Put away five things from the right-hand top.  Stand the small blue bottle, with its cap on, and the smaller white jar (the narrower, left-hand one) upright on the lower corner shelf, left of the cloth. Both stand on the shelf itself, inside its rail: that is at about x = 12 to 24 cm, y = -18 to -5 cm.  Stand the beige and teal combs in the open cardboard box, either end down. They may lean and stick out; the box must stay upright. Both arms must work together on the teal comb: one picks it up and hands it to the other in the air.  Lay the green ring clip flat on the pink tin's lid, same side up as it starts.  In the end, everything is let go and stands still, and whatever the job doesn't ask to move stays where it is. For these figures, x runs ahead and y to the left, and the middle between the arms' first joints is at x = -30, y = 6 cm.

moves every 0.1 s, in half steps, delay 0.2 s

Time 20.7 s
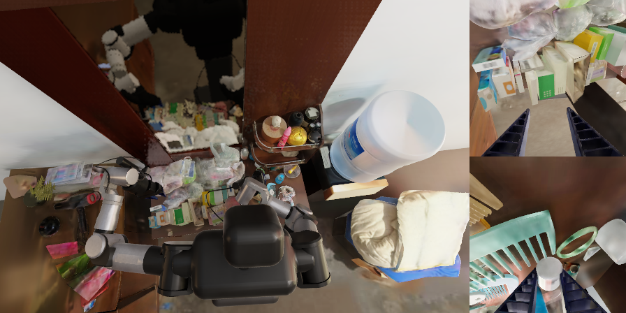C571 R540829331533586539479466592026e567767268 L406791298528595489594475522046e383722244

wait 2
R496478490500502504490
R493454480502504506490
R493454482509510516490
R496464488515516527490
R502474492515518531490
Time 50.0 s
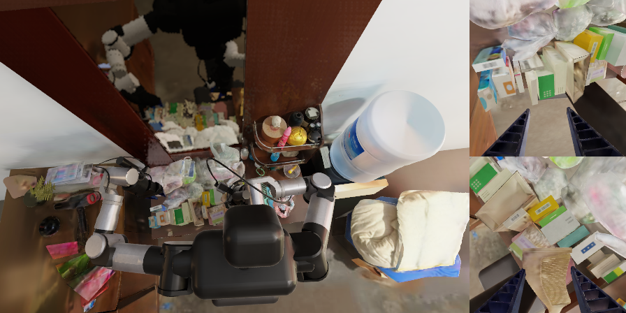C571 R486794297451587509541514590054e581736296 L406791298528595489594475522046e383722244

R441478472509482532490
R443484470507480532490
R445488472507482530490
R445494474507484530490e503542468
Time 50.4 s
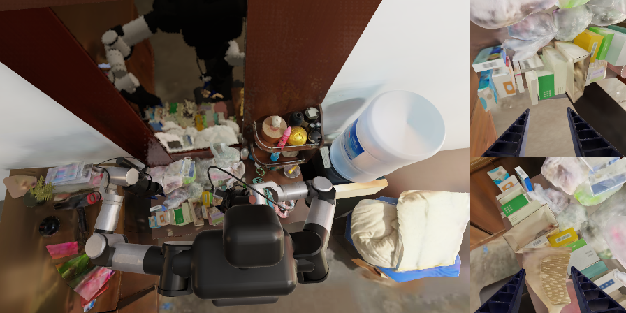C571 R473789292432573507526515596054e583741293 L406791298528595489594475522046e383722244

R441494472507482530490e499542468
R443498474507484530490
R443500476509484530490
R445502474507482530490
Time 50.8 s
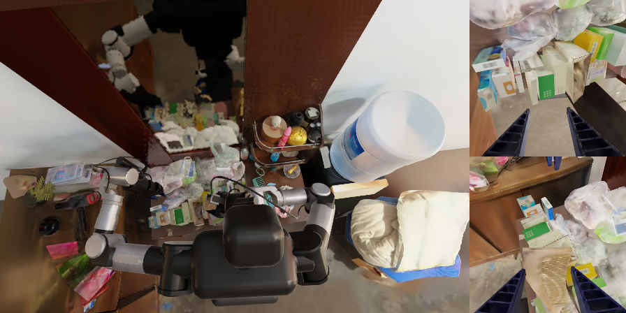C571 R461786286417555501509512599054e584747287 L406791298528595489594475522046e383722244

R443502474507482530490
R443506476509484530490
R443506474509482530490
R459534481507486522490
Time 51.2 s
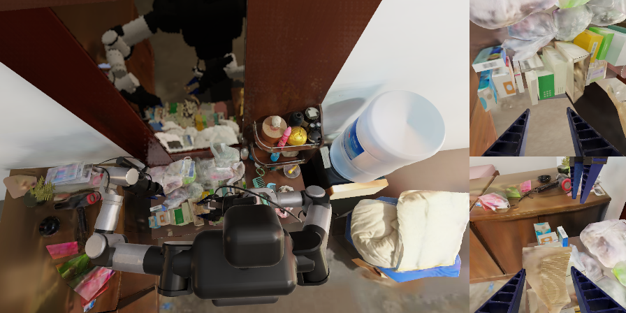C571 R449785281406534492494506600054e580750286 L406791298528595489594475522046e383722244

R472562489507490514490
R486554494504494506490
R498554498
R502564498
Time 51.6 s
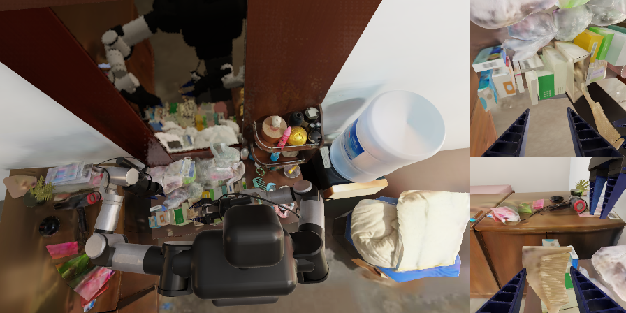C571 R441792277403519484484500599052e571748291 L406791298528595489594475522046e383722244

R504558498
R504556500
R502562500
R504558498
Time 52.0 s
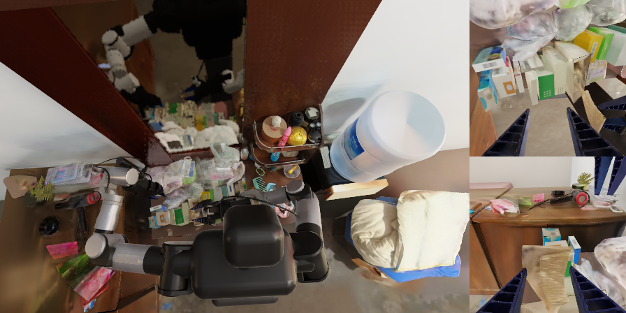C571 R441802277403519484484500599051e566749292 L406791298528595489594475522046e383722244

R502548498
R500542498
R502538498
R502530498e495522480
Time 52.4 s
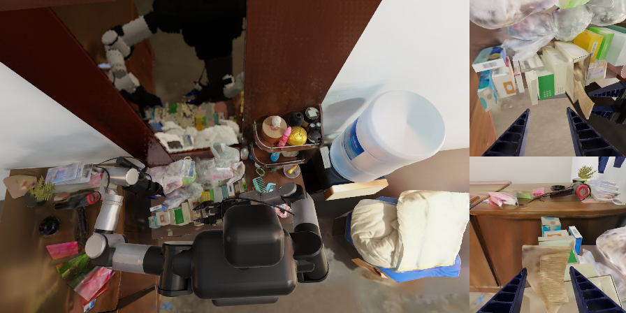C571 R441813277403519484483500599051e561751290 L406791298528595489594475522046e383722244

R500526496e499522478
R498520500
R498514500
R500514498
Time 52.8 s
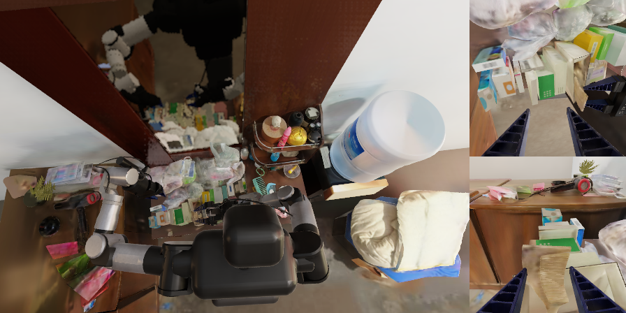C571 R442819277403519484483500599047e559755287 L406791298528595489594475522046e383722244

R500514496
R500514496
R500500500
R500500500
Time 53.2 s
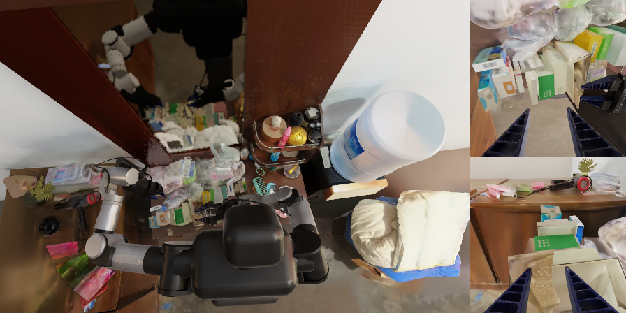C571 R442821277403519484484500599041e557756286 L406791298528595489594475522046e383722244

hold
hold
hold
hold
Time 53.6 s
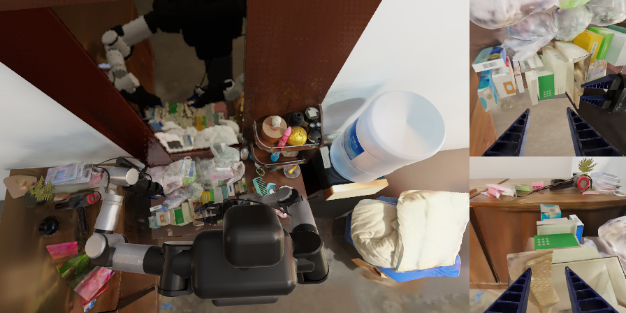C571 R442821277403519484484500599041e558755286 L406791298528595489594475522046e383722244

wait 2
R516484501
R534468505
R556448514
R568434514500502500500
R567450522498514496533e605482488
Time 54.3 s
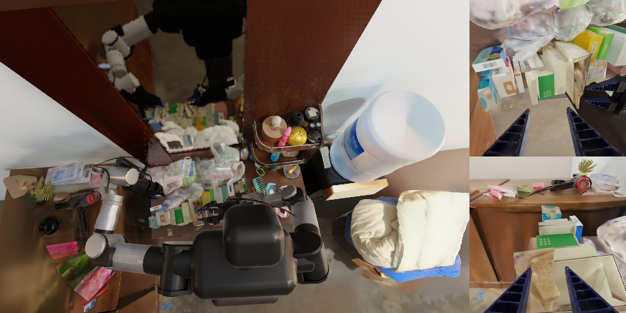C571 R447817277403520484483500599041e564754287 L406791298528595489594475522046e383722244

R561470528494522492532e602504460
R545484520494520494520
R545488528494524492500
R553494532492530488500
